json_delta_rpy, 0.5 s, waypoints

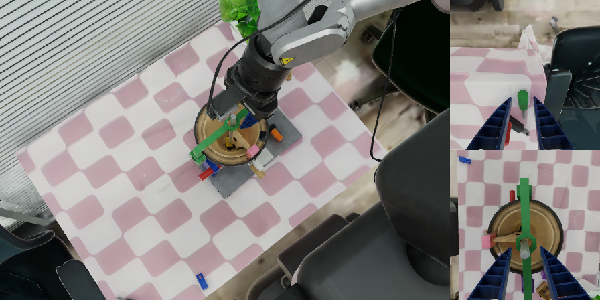R 379 9 251, 0 33 -94, 100 6 2, 43. L 138 466 20, 16 -1 -99, -3 100 -1, 32. Camera 153 208 1120, 20 -15 -97, -59 -81 0

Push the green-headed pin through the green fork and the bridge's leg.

{"right": {"position": {"x": -0.1, "y": -0.1, "z": 0.1}, "grip": 0.41}, "left": {"position": {"x": 0.5, "y": 0.3, "z": -2.1}, "rotation": {"roll": 0.2, "pitch": 0.0, "yaw": -0.4}, "grip": 0.00}}
